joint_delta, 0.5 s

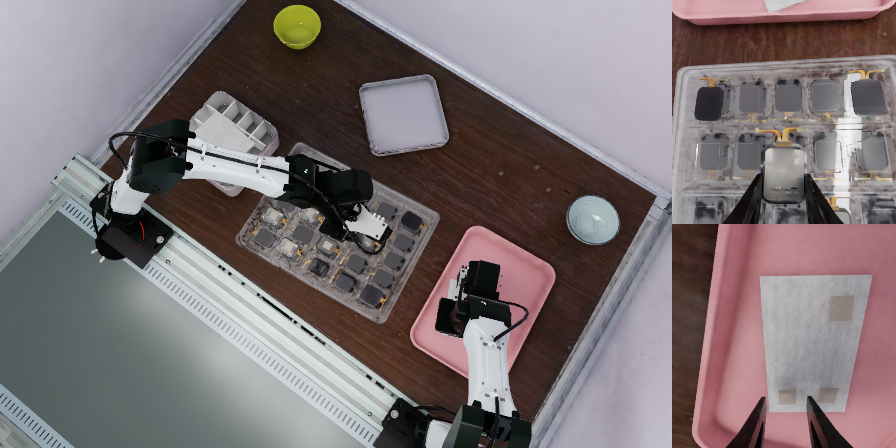R joints 21 85 46 -47 -1 -2, 228 -312 35, 7 4 -100, 40 -92 -1, 32. L joints -55 121 89 -27 14 27, 262 -47 63, 9 -55 -83, -100 -8 -5, 33. Camera -17 -179 1175, 23 16 -96, 58 -81 0

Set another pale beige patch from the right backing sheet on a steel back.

R499499493501502495501 L500537511502500487489
